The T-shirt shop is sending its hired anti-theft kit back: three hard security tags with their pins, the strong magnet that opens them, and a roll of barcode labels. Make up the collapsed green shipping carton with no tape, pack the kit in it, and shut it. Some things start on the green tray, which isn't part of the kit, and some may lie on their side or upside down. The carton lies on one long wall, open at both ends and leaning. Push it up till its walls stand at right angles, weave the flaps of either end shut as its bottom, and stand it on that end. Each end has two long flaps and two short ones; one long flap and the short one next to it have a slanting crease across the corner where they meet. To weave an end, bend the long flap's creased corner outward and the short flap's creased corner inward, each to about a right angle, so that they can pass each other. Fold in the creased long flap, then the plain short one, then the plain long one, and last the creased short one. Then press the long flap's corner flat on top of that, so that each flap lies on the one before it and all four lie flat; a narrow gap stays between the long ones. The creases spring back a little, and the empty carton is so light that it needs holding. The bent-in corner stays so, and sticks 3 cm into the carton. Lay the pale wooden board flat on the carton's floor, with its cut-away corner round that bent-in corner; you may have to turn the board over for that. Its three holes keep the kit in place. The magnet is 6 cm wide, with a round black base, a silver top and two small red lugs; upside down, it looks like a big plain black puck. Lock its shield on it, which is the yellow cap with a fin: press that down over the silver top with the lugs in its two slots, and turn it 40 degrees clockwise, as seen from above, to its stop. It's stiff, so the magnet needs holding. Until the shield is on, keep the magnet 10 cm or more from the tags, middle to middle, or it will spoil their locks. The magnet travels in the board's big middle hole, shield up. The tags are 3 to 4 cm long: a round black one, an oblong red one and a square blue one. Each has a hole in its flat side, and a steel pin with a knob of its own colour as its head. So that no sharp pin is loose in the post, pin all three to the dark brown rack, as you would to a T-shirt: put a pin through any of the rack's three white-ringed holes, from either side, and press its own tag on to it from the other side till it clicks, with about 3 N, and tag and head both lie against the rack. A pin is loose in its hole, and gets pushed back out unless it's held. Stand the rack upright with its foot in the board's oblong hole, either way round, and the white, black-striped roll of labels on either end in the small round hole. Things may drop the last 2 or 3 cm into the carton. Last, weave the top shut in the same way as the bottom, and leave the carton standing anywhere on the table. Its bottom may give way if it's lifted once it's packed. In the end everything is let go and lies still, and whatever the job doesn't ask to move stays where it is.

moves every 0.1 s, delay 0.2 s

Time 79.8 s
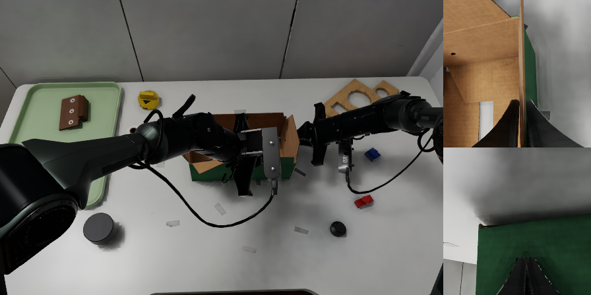C558 R540666355425564515481501402000 L523651332559578521500526403002

R503500502 L500502497
R502500502 L500502497
R511496501 L500502498
R520493499 L500502499
R526485498
